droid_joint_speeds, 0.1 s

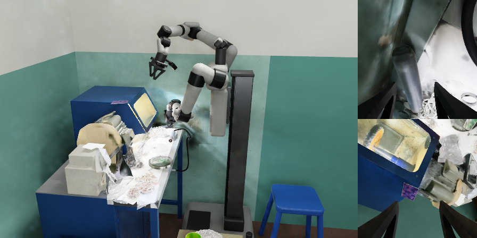R joints -112 24 -68 -98 -15 -53 -66, 345 119 461, 38 10 -92, -54 83 -14, 48. L joints -17 -4 -72 -86 -77 8 -69, 327 -258 37, 20 -31 -93, -34 87 -37, 44. Camera -17 1792 834, 12 -93 -34, -99 -13 0

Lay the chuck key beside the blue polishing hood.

[0.00, 0.00, 0.00, 0.00, 0.00, 0.00, 0.00, 0.45, 0.05, -0.09, 0.02, 0.19, -0.03, -0.06, 0.13, 0.49]
